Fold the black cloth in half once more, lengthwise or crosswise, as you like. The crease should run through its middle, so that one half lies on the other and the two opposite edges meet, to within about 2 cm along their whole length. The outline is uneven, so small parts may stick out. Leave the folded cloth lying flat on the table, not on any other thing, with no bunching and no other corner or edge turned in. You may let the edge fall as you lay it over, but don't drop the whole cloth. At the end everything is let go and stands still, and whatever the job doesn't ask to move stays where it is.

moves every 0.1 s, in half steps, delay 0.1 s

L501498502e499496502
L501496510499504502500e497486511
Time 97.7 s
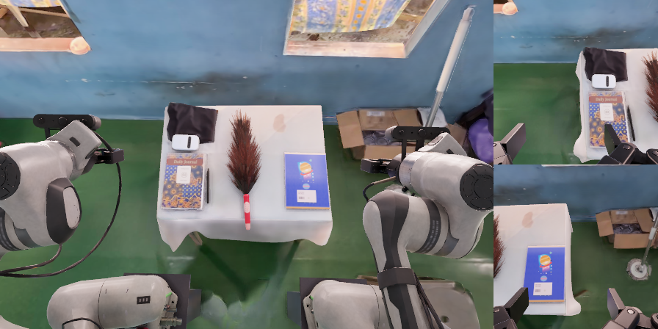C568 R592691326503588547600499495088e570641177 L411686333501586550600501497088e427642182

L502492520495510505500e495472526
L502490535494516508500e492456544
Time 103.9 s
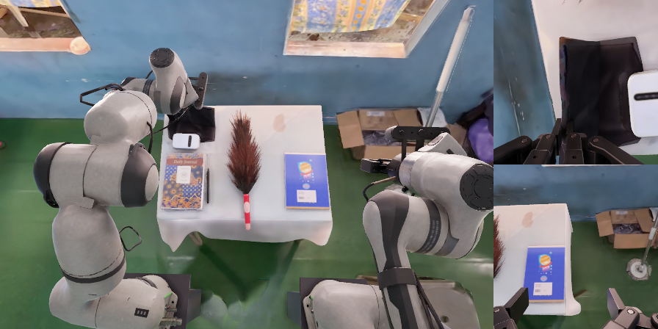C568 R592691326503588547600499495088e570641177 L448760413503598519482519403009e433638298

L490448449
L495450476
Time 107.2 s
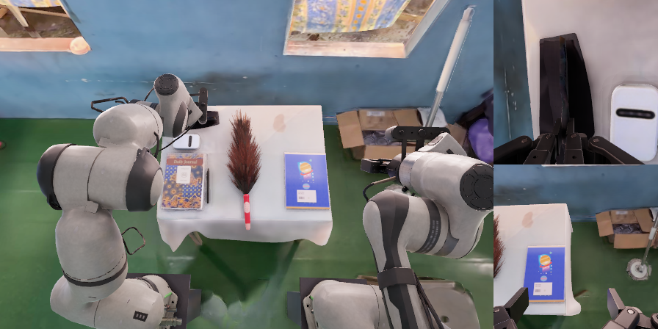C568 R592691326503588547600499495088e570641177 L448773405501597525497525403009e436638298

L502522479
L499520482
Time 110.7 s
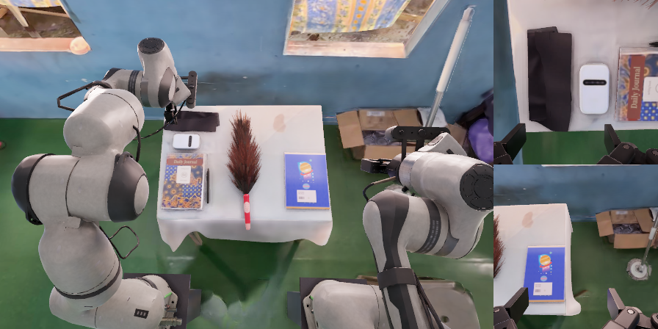C568 R592691326503588547600499495088e570641177 L441752399500600500497500400088e431631292

hold
hold
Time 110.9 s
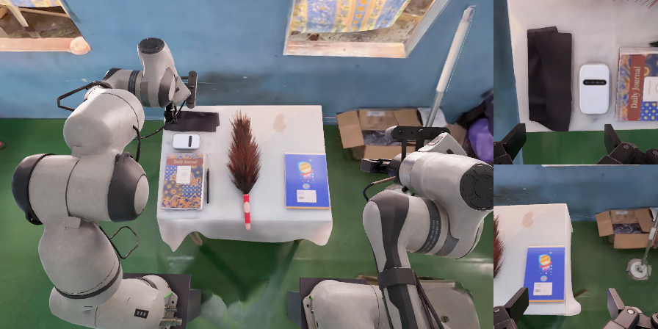C568 R592691326503588547600499495088e570641177 L441752399500600500497500400088e431631292

hold
hold
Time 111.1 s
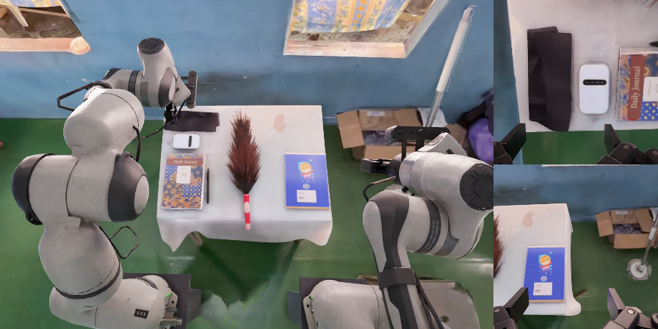C568 R592691326503588547600499495088e570641177 L441752399500600500497500400088e431631292

hold
hold
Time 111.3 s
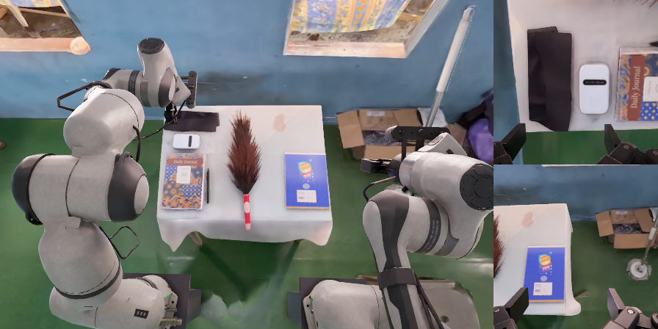C568 R592691326503588547600499495088e570641177 L441752399500600500497500400088e431631292

done
